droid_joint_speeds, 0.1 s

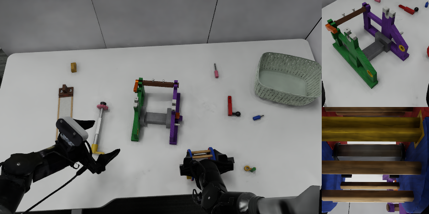R joints 71 97 -30 -80 42 -44, 223 -103 78, 71 3 -71, -5 100 -1, 72. L joints 1 60 -28 -67 40 94, 246 167 202, 52 -62 -59, -76 -65 1, 99. Camera 14 11 861, 43 0 -90, -4 -100 -2

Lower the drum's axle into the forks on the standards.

[-0.01, -0.10, -0.06, 0.16, 0.03, -0.21, 0.69, 0.07, 0.17, -0.19, -0.01, 0.18, -0.13, 0.00]
